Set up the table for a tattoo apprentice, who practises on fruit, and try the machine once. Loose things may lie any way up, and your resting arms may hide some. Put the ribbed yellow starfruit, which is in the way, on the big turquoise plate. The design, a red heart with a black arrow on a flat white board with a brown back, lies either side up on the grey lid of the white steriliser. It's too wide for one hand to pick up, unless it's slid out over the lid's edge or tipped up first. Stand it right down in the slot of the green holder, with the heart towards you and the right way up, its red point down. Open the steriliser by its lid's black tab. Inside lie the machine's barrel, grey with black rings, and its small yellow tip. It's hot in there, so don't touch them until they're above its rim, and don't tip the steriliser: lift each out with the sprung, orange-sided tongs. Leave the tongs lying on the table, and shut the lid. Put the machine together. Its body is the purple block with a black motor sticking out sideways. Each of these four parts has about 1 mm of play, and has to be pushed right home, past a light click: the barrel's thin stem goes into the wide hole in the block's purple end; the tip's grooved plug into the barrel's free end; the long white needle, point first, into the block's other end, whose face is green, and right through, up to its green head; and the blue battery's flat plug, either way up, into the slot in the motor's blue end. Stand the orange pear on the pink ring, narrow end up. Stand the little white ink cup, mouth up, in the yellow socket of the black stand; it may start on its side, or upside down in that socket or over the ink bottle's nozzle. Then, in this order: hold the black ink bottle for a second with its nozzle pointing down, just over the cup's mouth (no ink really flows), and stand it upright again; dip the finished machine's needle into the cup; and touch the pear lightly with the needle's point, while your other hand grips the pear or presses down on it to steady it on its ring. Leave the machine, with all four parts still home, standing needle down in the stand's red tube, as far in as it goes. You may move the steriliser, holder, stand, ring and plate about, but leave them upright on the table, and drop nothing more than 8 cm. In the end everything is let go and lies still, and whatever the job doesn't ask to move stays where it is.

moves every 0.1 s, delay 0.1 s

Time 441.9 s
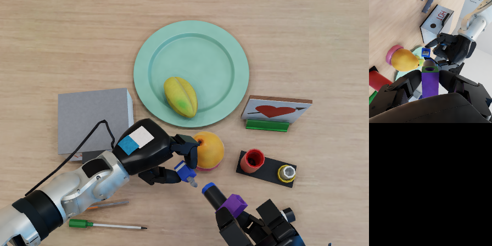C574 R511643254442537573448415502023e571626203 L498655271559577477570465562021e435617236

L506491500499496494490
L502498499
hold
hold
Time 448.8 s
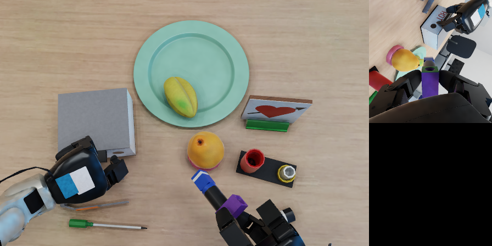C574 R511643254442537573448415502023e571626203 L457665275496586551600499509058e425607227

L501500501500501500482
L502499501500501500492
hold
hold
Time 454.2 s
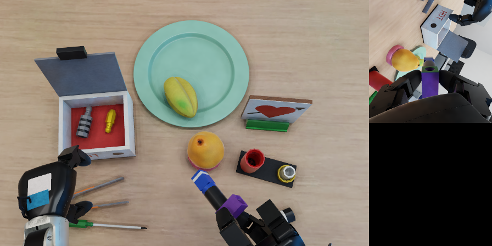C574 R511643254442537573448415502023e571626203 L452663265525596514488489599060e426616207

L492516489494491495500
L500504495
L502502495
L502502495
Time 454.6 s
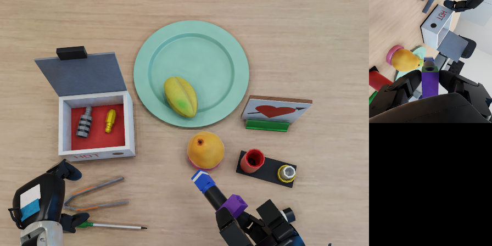C574 R511643254442537573448415502023e571626203 L448669261531595510474498597060e428619203

L502502495
L502501497
L502501498
L501501498
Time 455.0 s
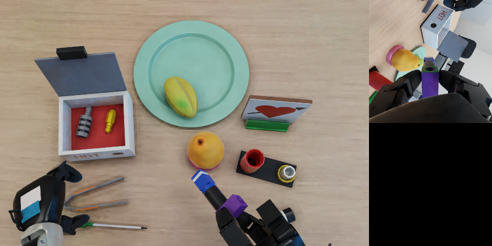C574 R511643254442537573448415502023e571626203 L448669261531595509475499597060e428619203

hold
hold
hold
hold
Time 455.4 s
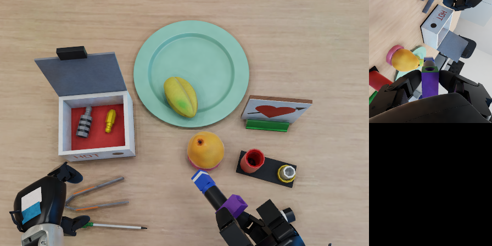C574 R511643254442537573448415502023e571626203 L448669260531595509475499597060e428619203

L503509501
L505519502
L505524502500500500495
L503523501499500501495
L502517500
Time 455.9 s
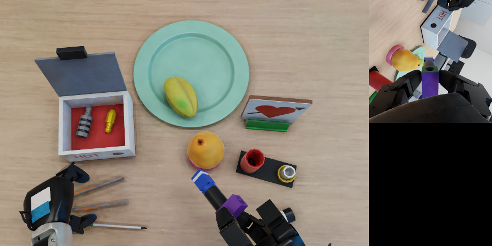C574 R511643254442537573448415502023e571626203 L450675261532594509475499597059e431622204

L501511500
L500506500500501500476
L500502500500501500476
L500501501500500500483
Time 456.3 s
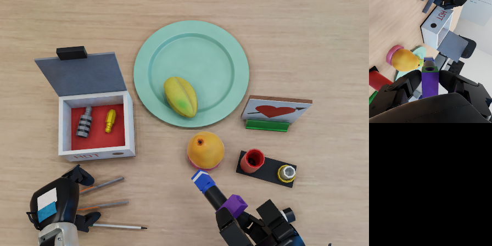C574 R511643254442537573448415502023e571626203 L451679261531595509475499597046e432624204

L500500501500500501493
hold
hold
hold
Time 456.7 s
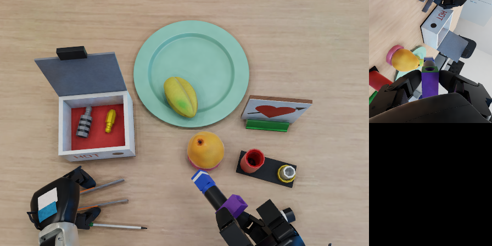C574 R511643254442537573448415502023e571626203 L451679261531595508476499597036e432624205

L500494500
L500488500
L500478500
L499472500
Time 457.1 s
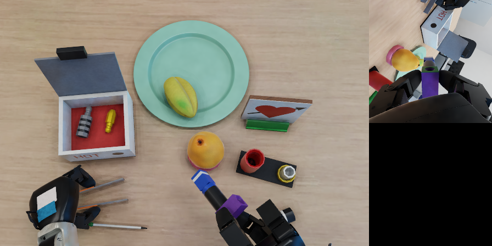C574 R511643254442537573448415502023e571626203 L451676261530595509476499597036e431623204

L500480499
L500490500
hold
hold
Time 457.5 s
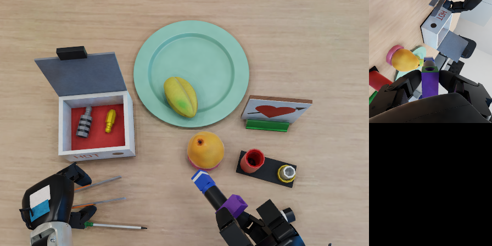C574 R511643254442537573448415502023e571626203 L451670261531595509476498597036e429621204

hold
hold
hold
hold
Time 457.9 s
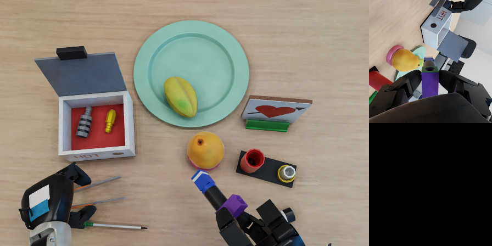C574 R511643254442537573448415502023e571626203 L451670261531595509476499597036e429620204

hold
L498481510508512510500
L497461520515523521500
L498451528521532529500
L501453529522533529500
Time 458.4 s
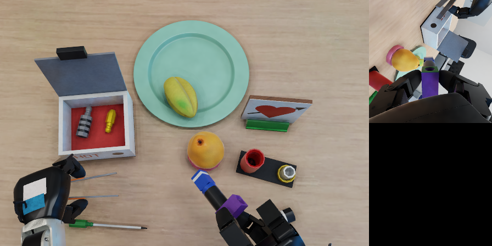C574 R511643254442537573448415502023e571626203 L449662265517597515494486599036e426615207

L499463529522533529500
L500469529522534529500
L498475530522534530500
L497477529522533530500
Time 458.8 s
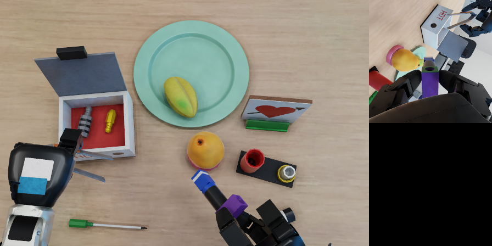C574 R511643254442537573448415502023e571626203 L450648276495592540541466584036e421604214

L496479529522533531500
L496481528522533531500
L495489528521534532500
L493496528521533532500
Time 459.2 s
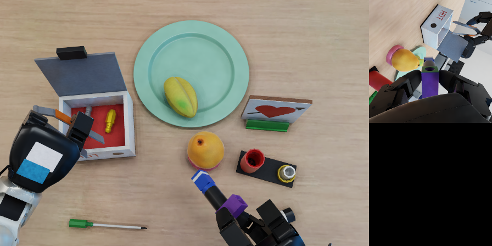C574 R511643254442537573448415502023e571626203 L450640286488572568582468548036e421601220

L492504528521532532500
L491510527521532533500
L491509517513520523500
L490506507505508512500
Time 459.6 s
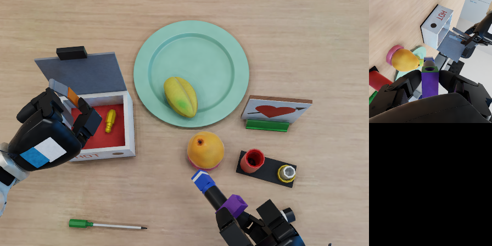C574 R511643254442537573448415502023e571626203 L450641295499547588600493505036e424605227

L493501501501501503500
L497497503
L498497503
L498496503
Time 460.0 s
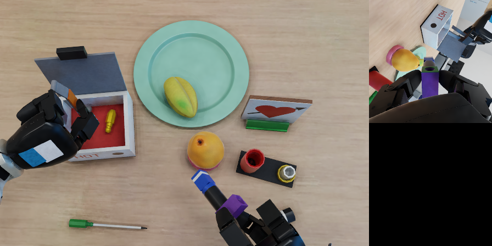C574 R511643254442537573448415502023e571626203 L449643295500546589600500500036e425606228

L498496503
L499497503
L499497502
L499498501
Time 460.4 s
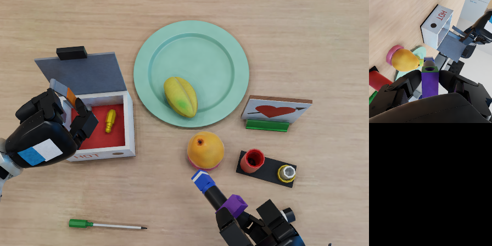C574 R511643254442537573448415502023e571626203 L448642296500545589600500501036e425606228

L500499501
hold
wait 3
L500509499
L500517499500499500500
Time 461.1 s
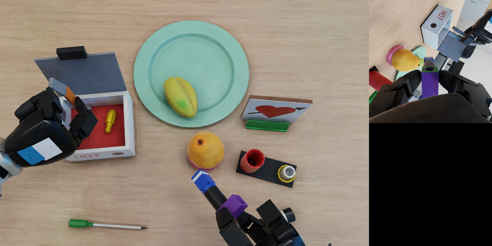C574 R511643254442537573448415502023e571626203 L448642296500545589600499501036e426607229

L499527499
L498533498
L497533497
L496529498
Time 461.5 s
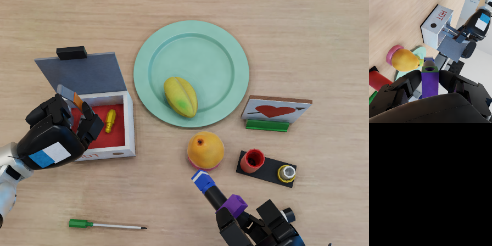C574 R511643254442537573448415502023e571626203 L449651296499544590600497502036e429613230

L497521498
L497515499
L498508498
L500505498
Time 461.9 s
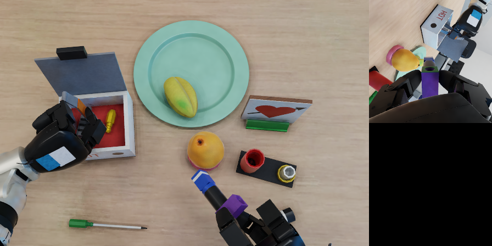C574 R511643254442537573448415502023e571626203 L448657296498544590600498503036e433618232

L501503498499501502466
L501503498499501501466
L501503498499501501475
L501503498499501501475
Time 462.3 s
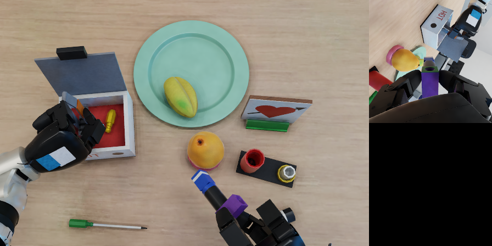C574 R511643254442537573448415502023e571626203 L448657296498544590600498503028e433618232

L501503498499501501475
L501502498
hold
L500493499
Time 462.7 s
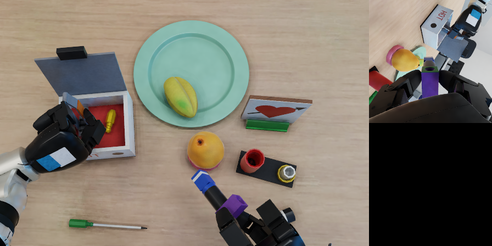C574 R511643254442537573448415502023e571626203 L448657296499544590600499502028e433618232

L500485499
L502472499
L503464501
L504459502
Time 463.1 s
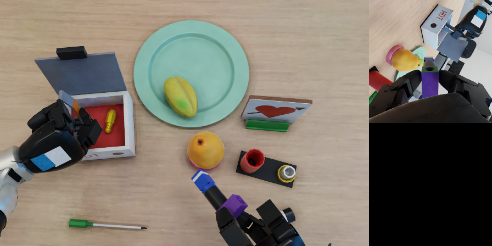C574 R511643254442537573448415502023e571626203 L448652295498545589600502502028e429613230

L505458502501500497490
L504472501501500497490
L504486502501500497490
L502494502
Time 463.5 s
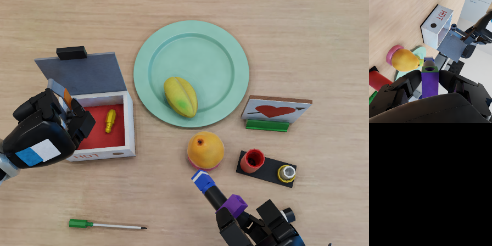C574 R511643254442537573448415502023e571626203 L448641295499546589600501501028e425605228

L500495502
L500494503
L499495503502498499490
L499496502
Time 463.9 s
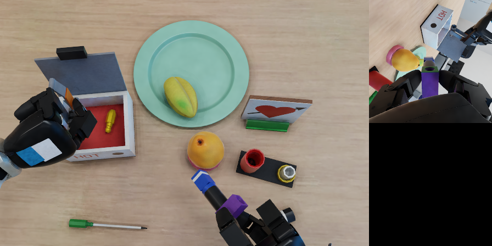C574 R511643254442537573448415502023e571626203 L449641295499546589600500501028e425605228

L499497501
L499498501
hold
hold
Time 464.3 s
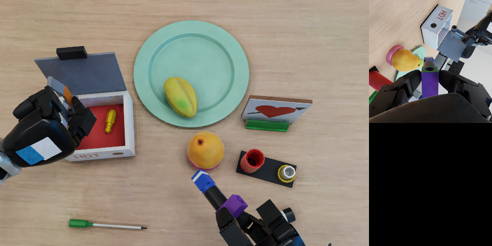C574 R511643254442537573448415502023e571626203 L449640296499545589600499502028e425605228

hold
L504492477503504494490
L508485454506509488490
L507487439507508486490
L504491439508505487490
L491510448505497495490
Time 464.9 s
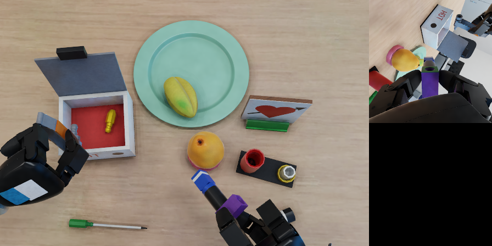C574 R511643254442537573448415502023e571626203 L448638278509542590599488496028e421600219

L483527456503491501490
L478546475499486509490
L478560488494484514490
L485555495494490512490
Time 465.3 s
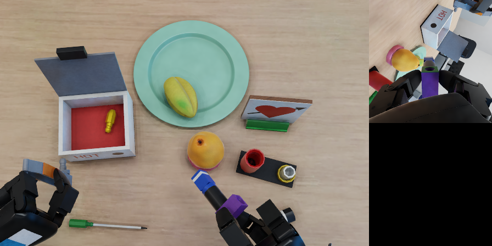C574 R511643254442537573448415502023e571626203 L441648267496539592599489509028e421604212

L492547494495496508490
L496532493496499505490
L500522493496501503490
L501512493496502501516
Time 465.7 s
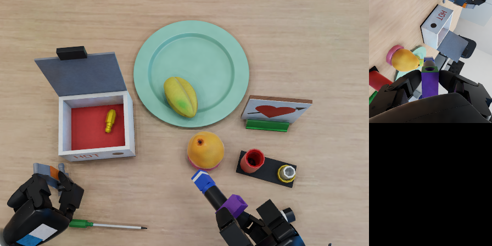C574 R511643254442537573448415502023e571626203 L438662267485541590598498517028e425615212

L504508494497502500516
L504506494497502500513
L504506494498502500509
L504506494498502500507
